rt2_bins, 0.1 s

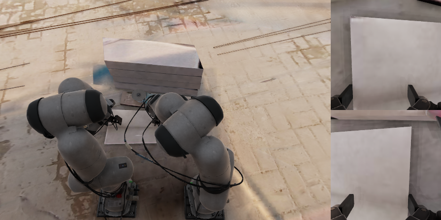R 366 10 29, 2 32 -95, -1 -95 -32, 89. L 370 317 30, 3 -23 -97, -1 -97 23, 89. Camera -140 -28 1172, 48 1 -88, 2 -100 0

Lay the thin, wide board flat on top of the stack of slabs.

0 127 129 133 128 129 128 0 127 128 132 128 129 128 1
